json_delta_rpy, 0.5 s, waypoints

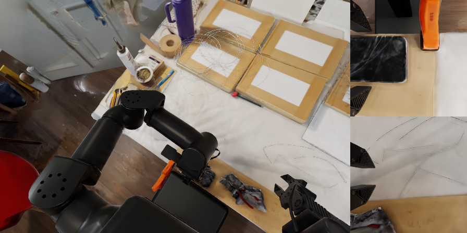R 362 -257 117, 27 13 -95, -96 9 -26, 29. L 224 44 5, 0 0 -100, 100 0 0, 90. Camera 216 -26 915, 18 30 -94, 55 -82 -16

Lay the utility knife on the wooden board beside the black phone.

{"right": {"rotation": {"roll": 0.0, "pitch": 0.0, "yaw": 0.1}}, "left": {"position": {"x": 5.2, "y": 56.2, "z": 41.7}, "rotation": {"roll": 0.2, "pitch": 0.5, "yaw": 8.8}}}
